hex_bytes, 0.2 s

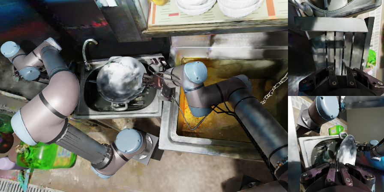R -186 826 370, -75 63 20, -61 -77 16, 6. L -832 923 534, -21 97 7, -31 0 -95, 36. Camera 1023, -21 91 35, 97 22 0

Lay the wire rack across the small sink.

7FF7D87C58007F280BFED8848307BD80E7FE83DFFF
